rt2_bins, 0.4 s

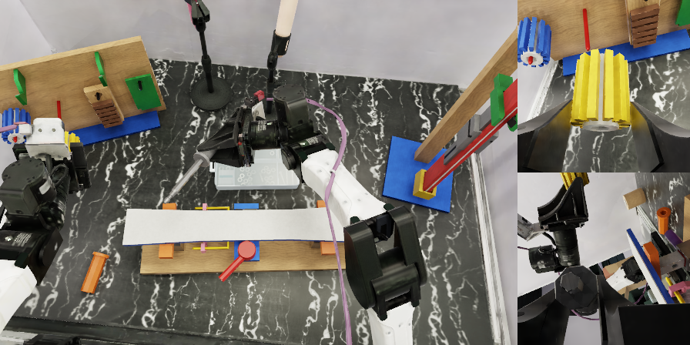R 408 86 203, -6 98 -19, -33 -20 -92, 22. L 363 365 197, 89 30 -34, 24 -95 -21, 54. Camera 57 -41 893, 41 3 -91, 10 -100 1

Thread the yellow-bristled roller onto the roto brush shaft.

0 128 128 128 128 128 128 255 105 103 141 114 131 108 218
